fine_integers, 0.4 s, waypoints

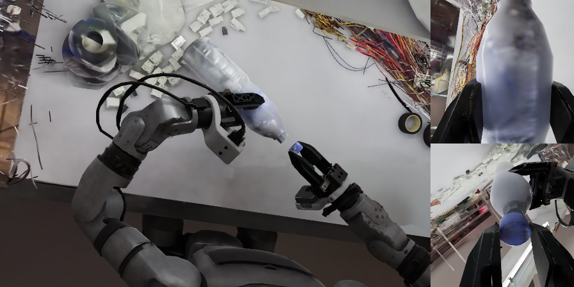R 229 -64 136, 55 79 -27, -58 60 56, 25. L 289 25 109, 23 -90 -36, -60 16 -78, 48. Camera 270 259 869, -7 -23 -97, 19 -96 21
22927,-6422,13555,-3376,19637,10725,2453,28857,2523,10928,9801,-22450,16614,4849

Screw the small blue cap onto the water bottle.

23248,-5447,13858,-3393,19900,10622,0,28899,2541,10897,9817,-22426,16662,513
